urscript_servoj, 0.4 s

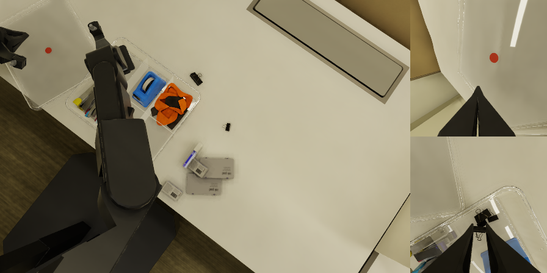R joints -60 -8 85 -41 -62 8 56, 520 145 43, 16 27 -95, 86 -50 0, 22. L joints 7 -53 -21 92 -26 -35 -17, 431 412 53, 70 1 -71, -71 0 -70, 0. Camera 432 -232 832, 10 7 -99, 60 -80 0
servoj([-1.0553, -0.1483, 1.4874, -0.7082, -1.0734, 0.1325, 0.9692]) # right
rq_move(199) # right
servoj([0.1155, -0.9254, -0.3687, 1.6030, -0.4478, -0.6041, -0.2989]) # left
rq_move(255) # left

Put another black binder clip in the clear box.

servoj([-1.0495, -0.1682, 1.4924, -0.6522, -1.0706, 0.1534, 0.9485]) # right
rq_move(225) # right
